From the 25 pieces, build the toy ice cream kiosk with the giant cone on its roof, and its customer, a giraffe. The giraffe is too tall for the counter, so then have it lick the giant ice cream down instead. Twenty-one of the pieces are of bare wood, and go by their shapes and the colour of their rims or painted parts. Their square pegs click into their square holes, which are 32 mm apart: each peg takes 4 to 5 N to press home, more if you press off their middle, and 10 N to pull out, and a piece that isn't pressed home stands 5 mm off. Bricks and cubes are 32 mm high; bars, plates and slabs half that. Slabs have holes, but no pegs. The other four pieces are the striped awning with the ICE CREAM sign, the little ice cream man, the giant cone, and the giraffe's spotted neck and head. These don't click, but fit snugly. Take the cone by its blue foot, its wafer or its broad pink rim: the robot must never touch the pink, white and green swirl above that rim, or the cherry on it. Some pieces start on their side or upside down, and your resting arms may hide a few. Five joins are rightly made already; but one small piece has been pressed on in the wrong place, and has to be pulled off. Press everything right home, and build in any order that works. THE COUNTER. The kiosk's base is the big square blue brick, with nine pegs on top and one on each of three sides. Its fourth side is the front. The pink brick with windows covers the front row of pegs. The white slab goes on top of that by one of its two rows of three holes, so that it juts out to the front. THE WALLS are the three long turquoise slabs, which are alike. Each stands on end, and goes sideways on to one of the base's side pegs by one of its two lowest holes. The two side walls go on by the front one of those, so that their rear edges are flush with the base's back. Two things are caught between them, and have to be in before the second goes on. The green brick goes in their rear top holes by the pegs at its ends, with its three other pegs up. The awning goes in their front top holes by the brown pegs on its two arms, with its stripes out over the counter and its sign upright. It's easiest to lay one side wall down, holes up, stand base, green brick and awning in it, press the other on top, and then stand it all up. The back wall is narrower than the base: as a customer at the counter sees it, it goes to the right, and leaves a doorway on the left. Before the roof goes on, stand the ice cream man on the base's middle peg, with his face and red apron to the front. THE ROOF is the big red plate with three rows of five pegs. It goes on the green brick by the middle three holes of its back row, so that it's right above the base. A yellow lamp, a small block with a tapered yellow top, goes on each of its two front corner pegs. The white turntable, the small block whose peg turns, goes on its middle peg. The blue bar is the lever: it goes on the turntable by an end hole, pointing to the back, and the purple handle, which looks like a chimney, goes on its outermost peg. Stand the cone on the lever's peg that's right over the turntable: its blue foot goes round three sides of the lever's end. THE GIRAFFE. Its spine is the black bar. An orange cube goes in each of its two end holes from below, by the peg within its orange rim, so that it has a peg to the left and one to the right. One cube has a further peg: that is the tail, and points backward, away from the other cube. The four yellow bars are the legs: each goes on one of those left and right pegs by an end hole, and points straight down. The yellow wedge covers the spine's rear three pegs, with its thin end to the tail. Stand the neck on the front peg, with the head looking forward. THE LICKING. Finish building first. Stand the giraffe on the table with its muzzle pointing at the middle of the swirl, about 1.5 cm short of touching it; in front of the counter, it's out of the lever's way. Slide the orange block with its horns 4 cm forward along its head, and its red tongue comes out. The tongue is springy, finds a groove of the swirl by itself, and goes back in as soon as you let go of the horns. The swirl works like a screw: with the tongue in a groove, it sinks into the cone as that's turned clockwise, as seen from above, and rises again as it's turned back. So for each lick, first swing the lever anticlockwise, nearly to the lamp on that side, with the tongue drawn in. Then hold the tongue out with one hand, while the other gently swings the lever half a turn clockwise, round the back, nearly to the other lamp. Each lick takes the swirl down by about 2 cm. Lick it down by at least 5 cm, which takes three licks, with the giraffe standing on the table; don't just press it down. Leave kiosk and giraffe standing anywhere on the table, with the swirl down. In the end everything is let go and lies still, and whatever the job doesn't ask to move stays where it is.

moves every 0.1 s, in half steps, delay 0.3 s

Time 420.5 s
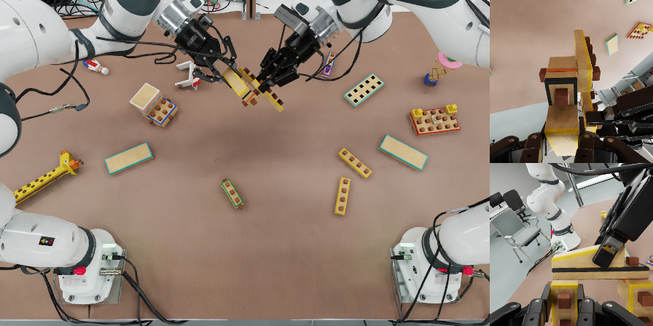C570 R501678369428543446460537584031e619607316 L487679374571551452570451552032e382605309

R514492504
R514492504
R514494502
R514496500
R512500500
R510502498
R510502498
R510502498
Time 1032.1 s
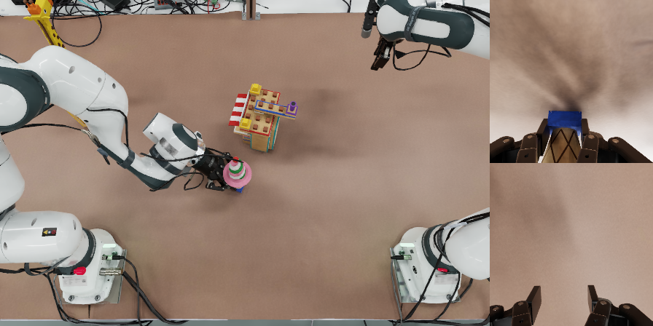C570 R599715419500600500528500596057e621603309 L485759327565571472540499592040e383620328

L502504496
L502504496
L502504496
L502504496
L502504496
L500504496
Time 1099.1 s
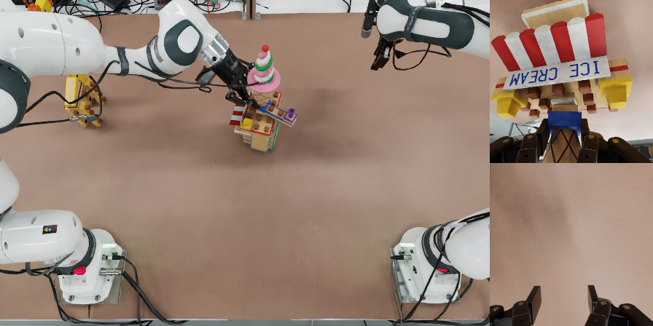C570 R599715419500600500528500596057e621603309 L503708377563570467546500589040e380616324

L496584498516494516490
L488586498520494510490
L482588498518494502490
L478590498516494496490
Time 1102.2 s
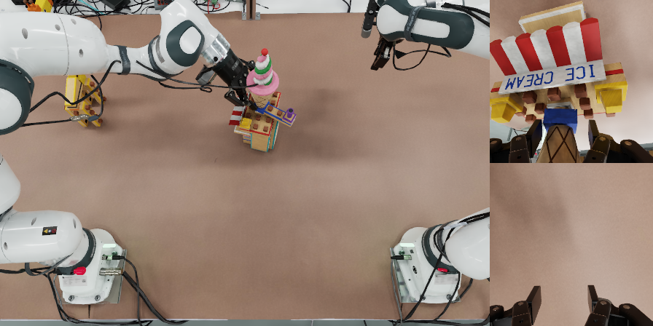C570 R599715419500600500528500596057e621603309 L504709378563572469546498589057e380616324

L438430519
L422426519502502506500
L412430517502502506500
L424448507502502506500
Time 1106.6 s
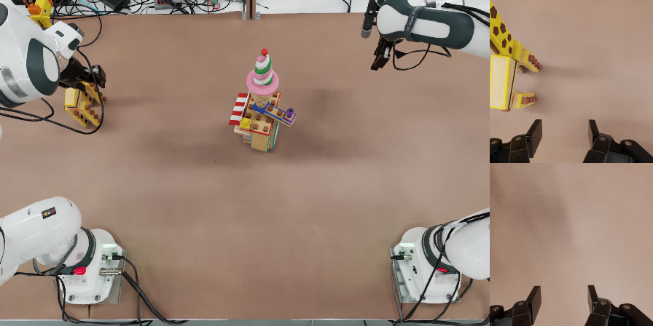C570 R599715419500600500528500596057e621603309 L375701384503596526599493511057e389598256

L426492487516510512500
L430502493512506510500
L434510503508504506500
L430518513506502504500
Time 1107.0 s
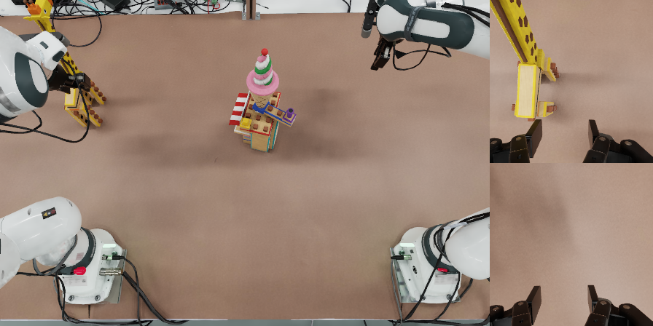C570 R599715419500600500528500596057e621603309 L362704383500594533600498505057e388598254

L440518515
L450528525
L461530531
L467526535
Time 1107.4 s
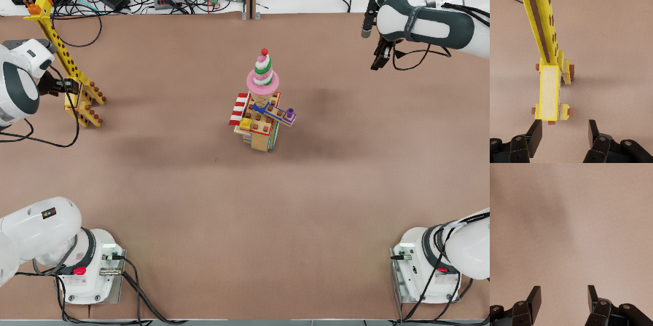C570 R599715419500600500528500596057e621603309 L353707383499593536600499504057e385597257

L471520536
L475512536
L479508534
L483504532
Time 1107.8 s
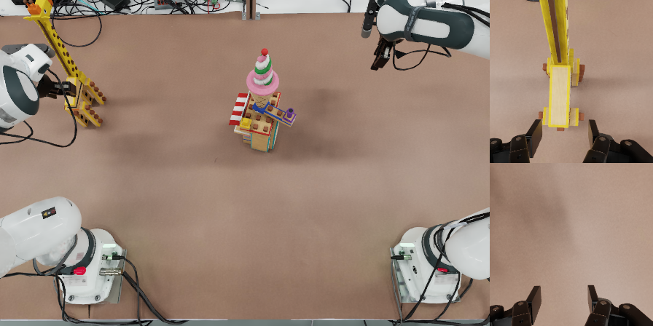C570 R599715419500600500528500596057e621603309 L350713385499593536600500504057e381595264

L484502530
L486498526
L486498526
L486498526
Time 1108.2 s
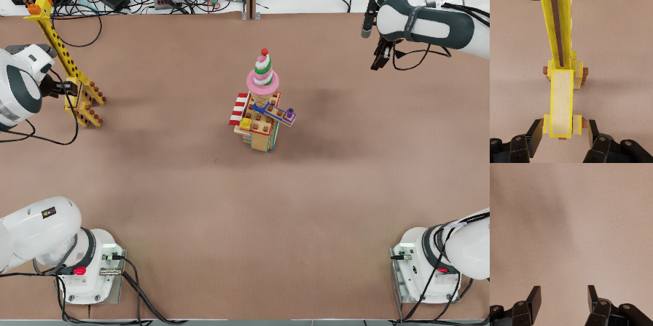C570 R599715419500600500528500596057e621603309 L349716388499593536600499504057e378595269

L488496522
L488492520
L488490516
L488486516
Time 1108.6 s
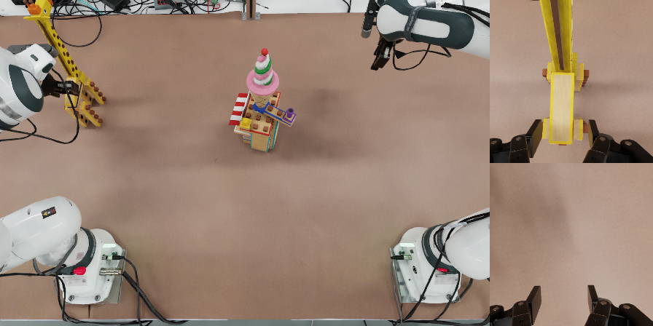C570 R599715419500600500528500596057e621603309 L348717389499593536600499504057e377595271

L488486514
L488486514
L488486514
L488486514
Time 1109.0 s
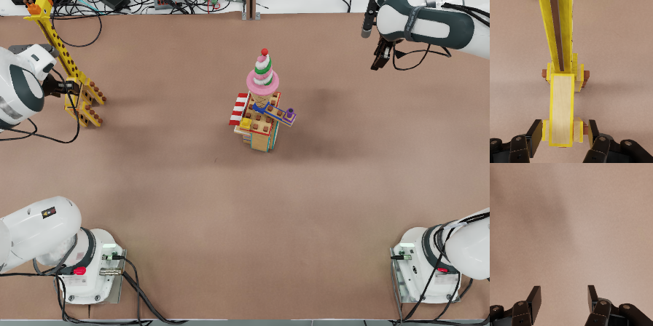C570 R599715419500600500528500596057e621603309 L348718390500594535600499504057e376595272

L488486514
L490488512
L494492508
L498498504
hold
L506502500
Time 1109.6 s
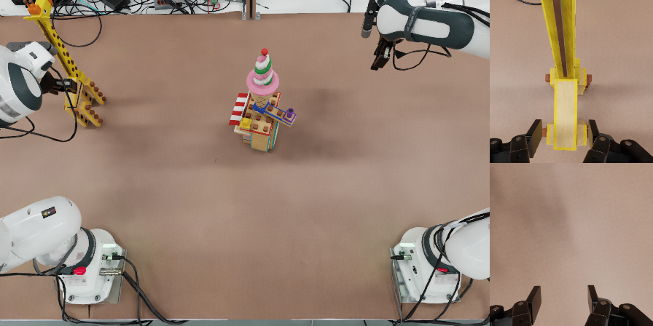C570 R599715419500600500528500596057e621603309 L346716391498593536600501503057e376595273

L506502498
L506500498
L506500498
L506500498
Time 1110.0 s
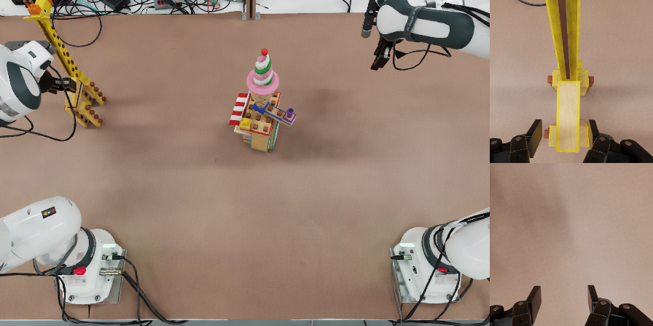C570 R599715419500600500528500596057e621603309 L346716392498593536600501503057e376595273

L506500498
L506500498
L506500498
L506500498
L506500498
L504500498
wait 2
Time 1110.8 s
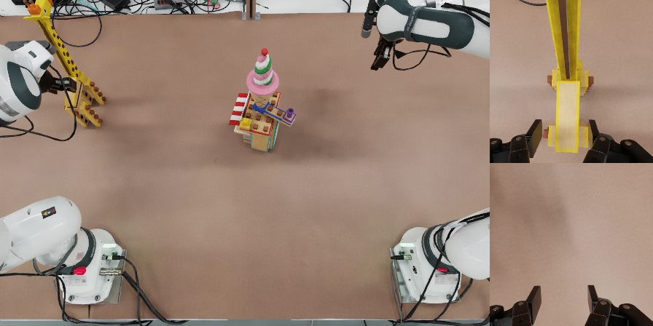C570 R599715419500600500528500596057e621603309 L347716392498593536600500504057e376594273

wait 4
L500520506498502500500
L500534512
L500540516
L498544520
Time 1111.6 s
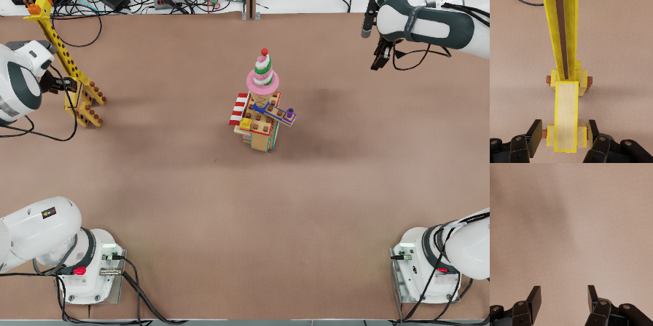C570 R599715419500600500528500596057e621603309 L347716392498593536600500504057e375595274

L500540522
L500532524
L502526524
L502520524
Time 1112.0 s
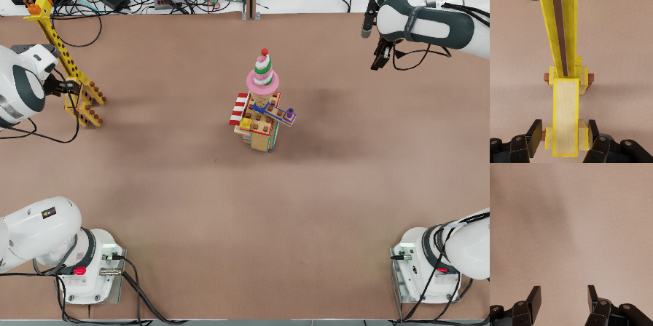C570 R599715419500600500528500596057e621603309 L347722392498594535600501503057e373595278

L502518524
L502516522
L502516522
L502512520
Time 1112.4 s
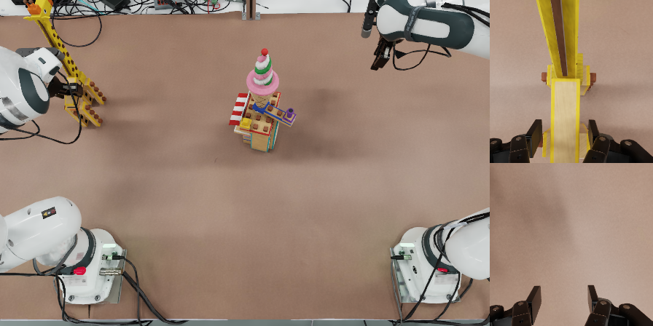C570 R599715419500600500528500596057e621603309 L346726393499594535600500503057e371595282

L502508518
L502504516502502500495
L502500516502502500495
L502500514502502500495
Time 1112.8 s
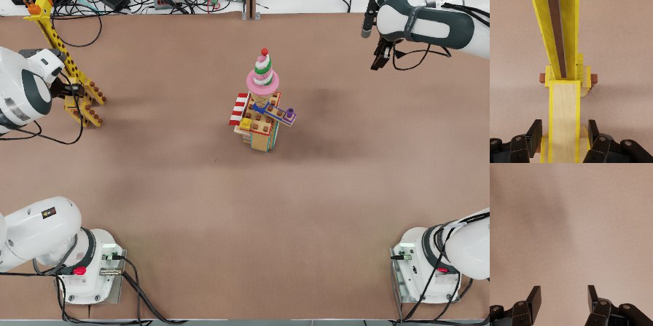C570 R599715419500600500528500596057e621603309 L346728394499594535600500503057e370595284

L502500514
L502500514
L502500514
L502500514
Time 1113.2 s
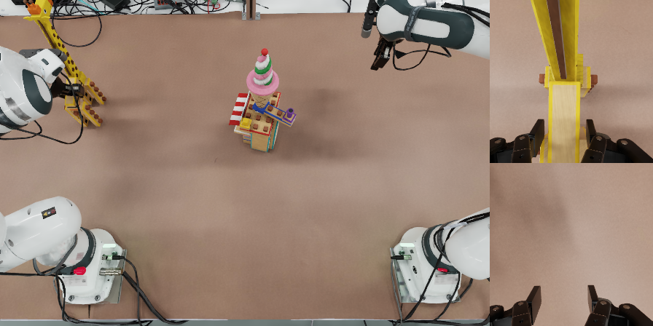C570 R599715419500600500528500596057e621603309 L347728395499594535600500503052e369596285

L500500512
L498502508
L496502504
L494500500500500500494
L494500500500500500494
L492500498500498500494
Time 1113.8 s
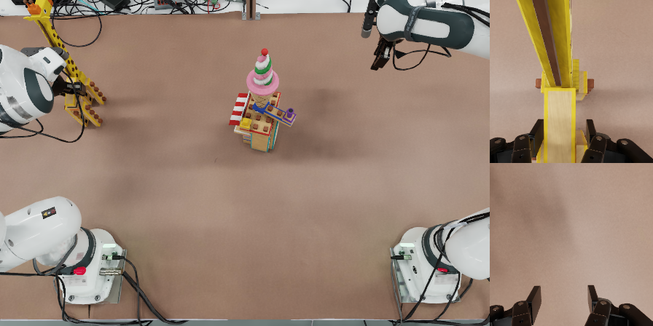C570 R599715419500600500528500596057e621603309 L348728396499593535600500502052e369596286

L494500498
L494500498
L494500498
L494500498
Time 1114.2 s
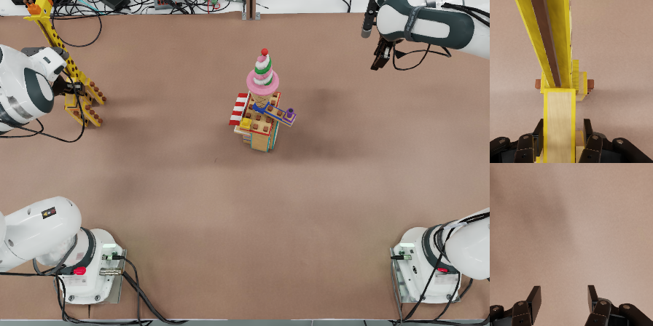C570 R599715419500600500528500596057e621603309 L347728396499594535600500502046e369596286

L494500498
L494500498
L494500498
L496498498500500500460
L498498498500500500460
L500498500500500500460
L500498498500500500469
L500498498500500500469
L500498498500500500469
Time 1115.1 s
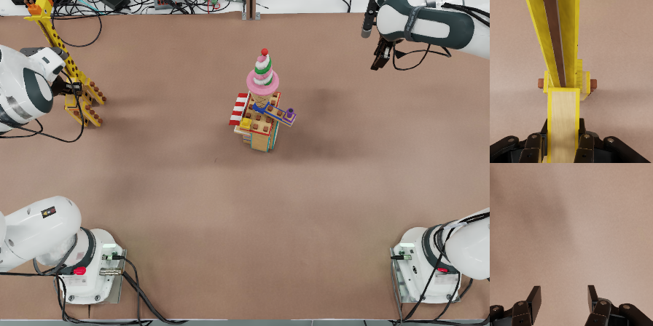C570 R599715419500600500528500596057e621603309 L347728396499593535600500503032e369596286

L502488498
L502478498
L514458500
L524438500
L550428501500512500490
L570422497502522502490
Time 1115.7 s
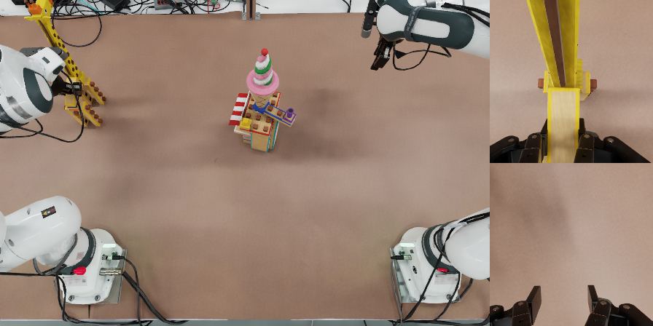C570 R599715419500600500528500596057e621603309 L347728396499594535600500502032e369596286

L560432493502520502490
L572444491502530502490
L580454491502538500490
L588460493502546498490
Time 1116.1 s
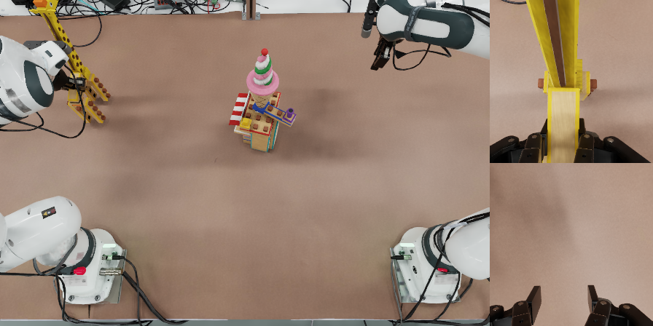C570 R599715419500600500528500596057e621603309 L354722398501594535600500496032e371595283

L592462495502550498490
L588462497502552498490
L582464497502552498490
L578464497502554496490
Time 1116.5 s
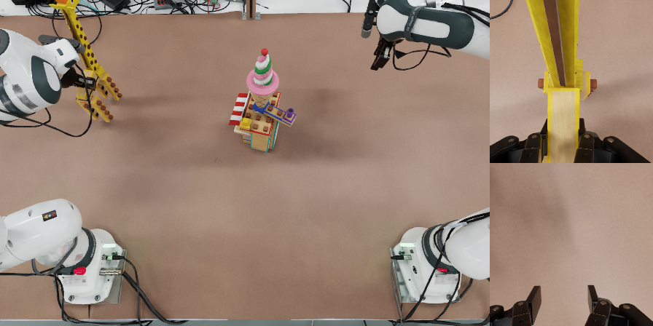C570 R599715419500600500528500596057e621603309 L366720398508594533597501475032e373595280

L576468499502554496490
L574470499502554496490
L576472501502552496490
L576476503502552494490
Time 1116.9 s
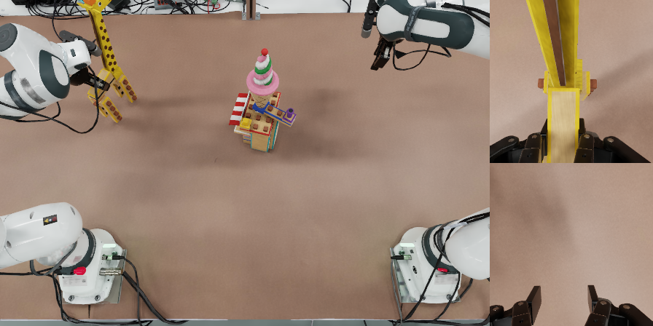C570 R599715419500600500528500596057e621603309 L377719398515594529587501450032e374595280

L578480505502552494490
L576484507500554494490
L576486509500554494490
L578488509500554492490
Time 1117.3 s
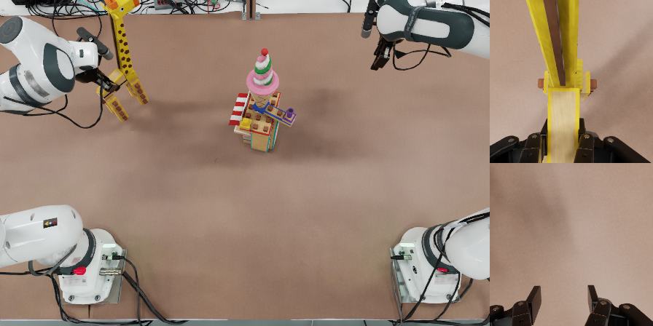C570 R599715419500600500528500596057e621603309 L387717397522594525571502429032e374595280

L578488509500554492490
L580488507500554492490
L582488507500554492490
L584488505498554492490
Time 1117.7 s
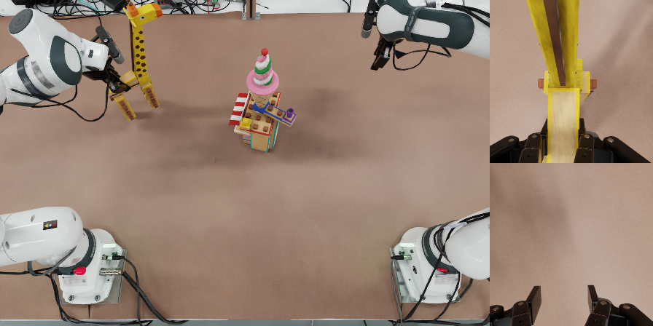C570 R599715419500600500528500596057e621603309 L396718398527595517549502413032e373595284

L586488503498554494490
L590490501498554494490
L590494499500556496490
L592496495500556498490
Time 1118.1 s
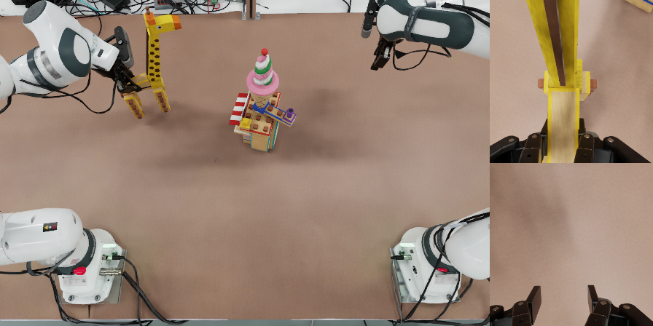C570 R599715419500600500528500596057e621603309 L407718398532594509525501403032e373597289

L594500494500556498490
L598502490498554498490
L600504488498550498490
L586502489498542500490
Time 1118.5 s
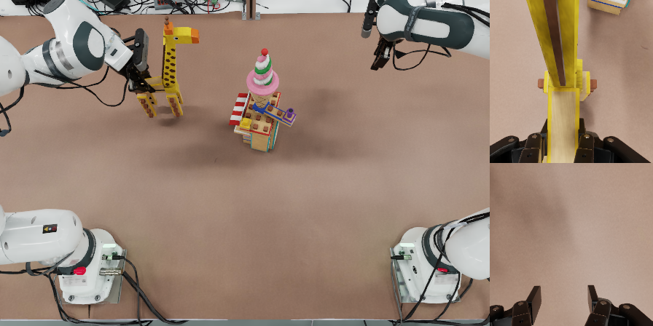C570 R599715419500600500528500596057e621603309 L419719397534594500499501400032e374598295

L582502487498528500490
L576502485498518498490
L564500485498510498490
L556500487500506500490
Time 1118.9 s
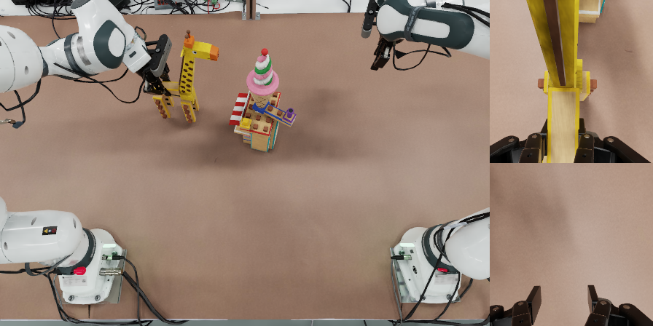C570 R599715419500600500528500596057e621603309 L432722395533594493479500402032e375600300

L548498493
L544496495
L534494497
L530494498
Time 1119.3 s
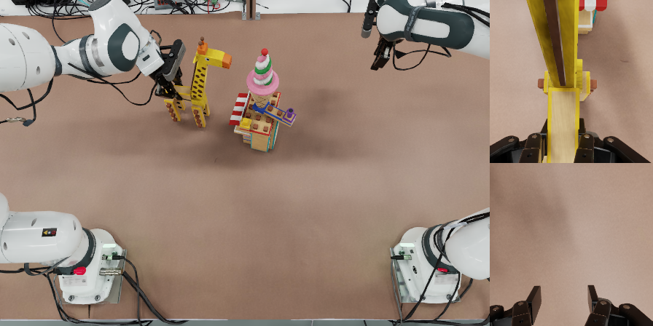C570 R599715419500600500528500596057e621603309 L440724392534594491475500403032e377601303

L528494500
L528494500
L526492500
L526492498
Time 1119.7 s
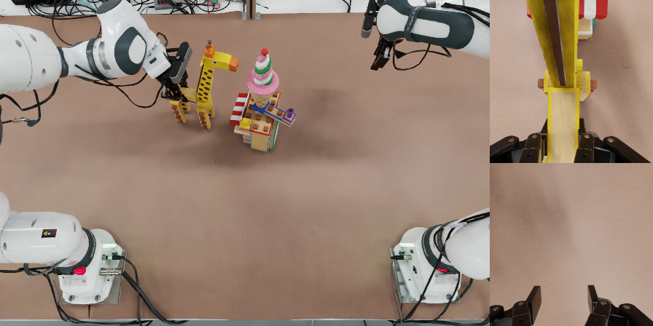C570 R599715419500600500528500596057e621603309 L444725391534594491475500403032e378602304

L526492498
L524492500
L522492500
L518492502
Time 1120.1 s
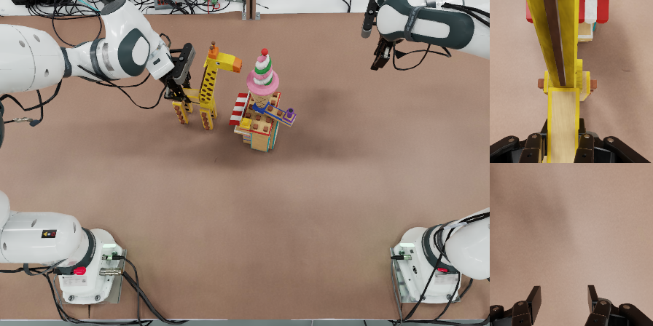C570 R599715419500600500528500596057e621603309 L446725391534594491475500403032e378602304

L514492502
L512490502
L512490502
L512490502
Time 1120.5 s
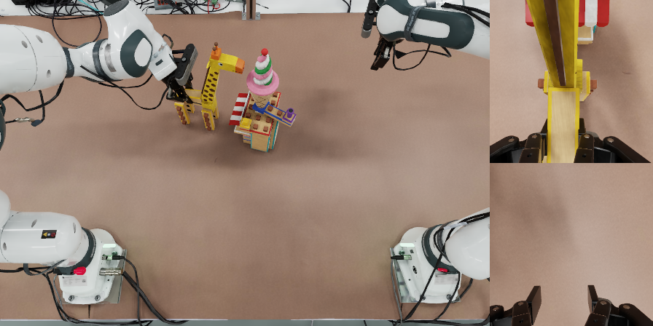C570 R599715419500600500528500596057e621603309 L447725391534594491475500403032e378602304

L512490502
L512490502
L512490502
L510490502
L506492500
L500496500
L496498500
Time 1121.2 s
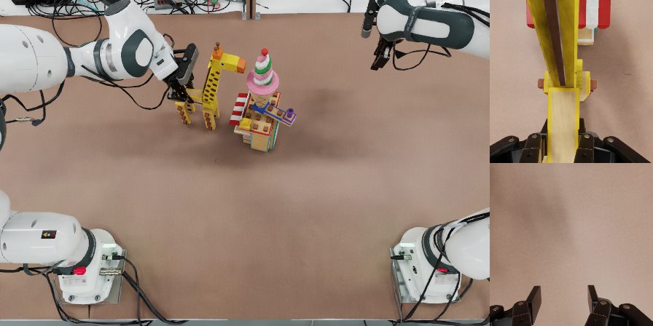C570 R599715419500600500528500596057e621603309 L449725391534594491475500403032e379602304

L496498500
L494498500
L500502498
L504506496498500498490
L506510496
L508514496
L508514496
L508512498
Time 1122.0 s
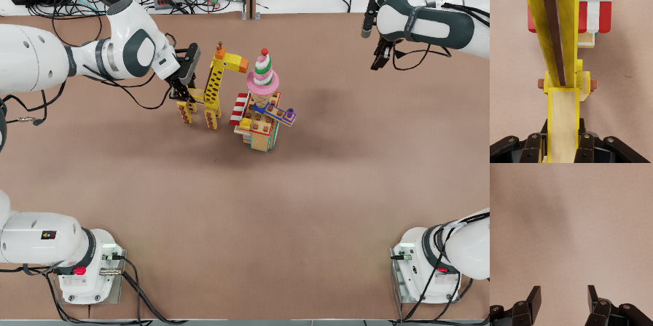C570 R599715419500600500528500596057e621603309 L450725391534594491475500403032e379602305

L508510498
L506508498
L504506498
L502506500
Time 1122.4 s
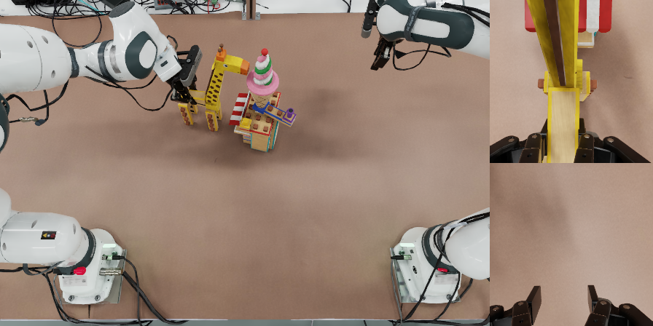C570 R599715419500600500528500596057e621603309 L451727390534594490474499403032e379603306

L502506500
L502506500
L502506498
L502504498
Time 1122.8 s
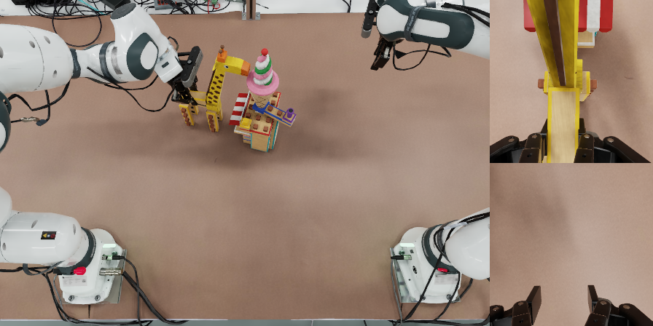C570 R599715419500600500528500596057e621603309 L451727390534594490475499403032e379603307

hold
hold
hold
hold
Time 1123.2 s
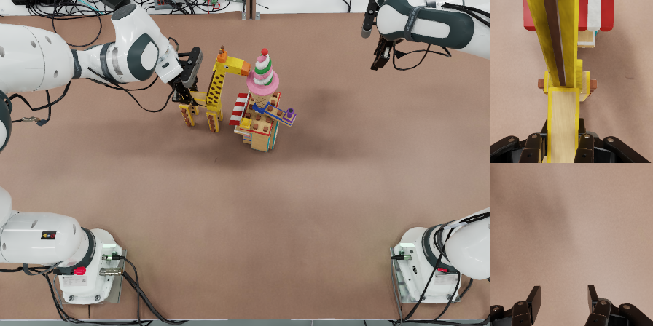C570 R599715419500600500528500596057e621603309 L451728390534593491475499403032e379604307

R496488494500500500509
R492476486500500500509 L502502500
R480456470500500500509 L500502500500500500518
R471438454500502502500 L500502500500500500518
R477446456 L500502500500500500518
R471446446500506504500 L500498500500500500511
R469450439502508506500 L498498498
